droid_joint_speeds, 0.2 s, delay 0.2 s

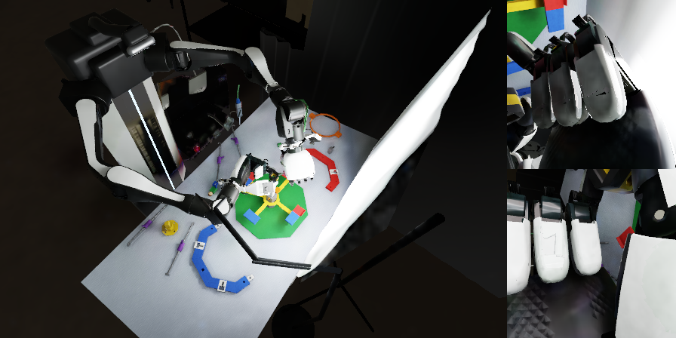R joints -13 -94 113 -94 79 -72, 523 113 225, 52 57 -64, 73 -69 -2, 31, tips 39 96 68, 40 40 73, 23 74 8, 39 72 -5, 53 72 -17. L joints -9 -81 99 -5 52 86, 543 177 204, -43 -19 -88, 84 -45 -31, 15, tips 31 -92 69, 31 -50 72, 20 -74 9, 32 -73 -5, 47 -73 -20. Camera 792 -290 1024, -36 40 -84, 74 67 0

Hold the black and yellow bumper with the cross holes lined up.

[-0.04, -0.02, 0.01, 0.02, -0.01, -0.03, 1.00, 0.000, 0.000, 0.000, 0.000, 0.000, 0.000, 0.000, 0.000, 0.000, 0.000, 0.000, 0.000, 0.000, 0.000, 0.000, 0.00, 0.00, 0.00, 0.00, 0.00, 0.00, 1.00, 0.000, 0.000, 0.000, 0.000, 0.000, 0.000, 0.000, 0.000, 0.000, 0.000, 0.000, 0.000, 0.000, 0.000, 0.000]
